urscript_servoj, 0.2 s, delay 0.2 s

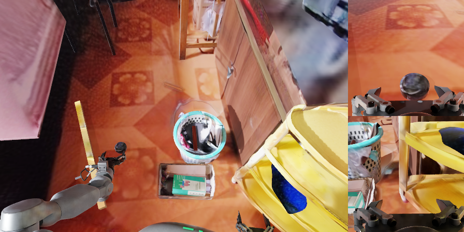R joints -111 75 29 124 10 -16 1, 307 -210 242, 82 13 -56, 15 -99 -1, 97. L joints 46 -35 36 -67 -83 -19 -21, 477 494 67, 76 23 -61, 29 -96 0, 96. Camera 108 66 1246, 49 12 -86, 24 -97 0
servoj([-1.9304, 1.3144, 0.5106, 2.1673, 0.1678, -0.2837, 0.0144]) # right
rq_move(0) # right
servoj([0.8085, -0.6107, 0.6209, -1.1758, -1.4565, -0.3366, -0.3599]) # left
rq_move(1) # left

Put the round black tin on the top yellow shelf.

servoj([0.7614, -0.6886, 0.6210, -1.0622, -1.4473, -0.3114, -0.3208]) # left
rq_move(0) # left
